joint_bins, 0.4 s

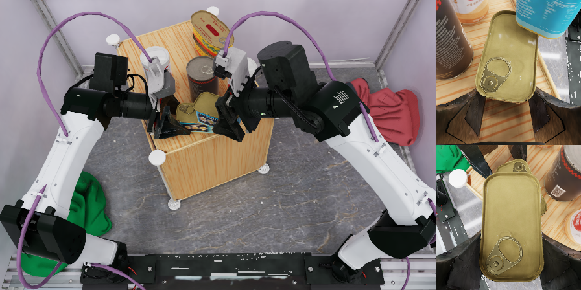R joints 45 88 113 -56 -19 -8, 242 11 389, 33 80 -49, 91 -41 -6, 53. L joints -13 82 88 -54 62 45, 284 101 319, 10 -93 -35, -99 -12 1, 50. Camera -156 1 961, 50 3 -86, 1 -100 -3

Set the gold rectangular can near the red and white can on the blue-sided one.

132 137 131 133 132 130 106 128 128 128 128 128 128 107
